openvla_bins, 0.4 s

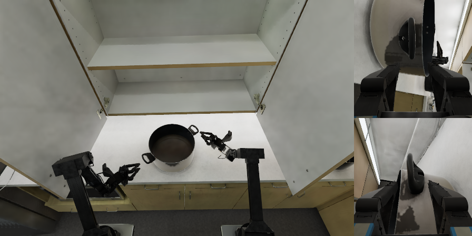R 167 110 1160, -68 -48 55, 26 55 79, 45. L -221 279 995, 63 -39 67, 19 -76 -63, 40. Camera 1077, -3 -67 -74

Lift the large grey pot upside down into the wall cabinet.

126 122 136 127 122 132 154 129 128 132 126 131 126 141
